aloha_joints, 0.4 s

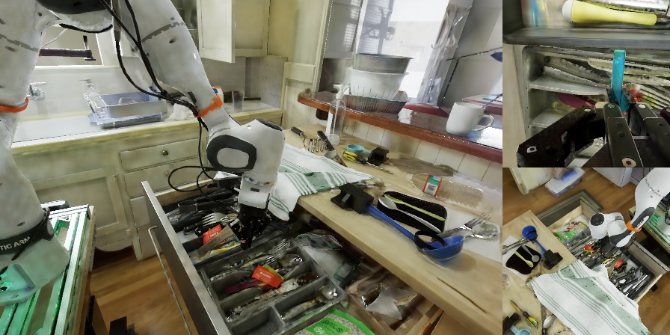R joints 9 28 -22 -125 13 142 60, 500 -134 -87, -15 -1 -99, 98 12 -15, 11. Camera 273 -598 417, 40 80 -45, 90 -43 4
[0.152, 0.488, -0.382, -2.182, 0.219, 2.484, 1.050, 0.12]

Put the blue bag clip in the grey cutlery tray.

[0.072, 0.587, -0.336, -2.033, 0.285, 2.530, 0.978, 0.00]
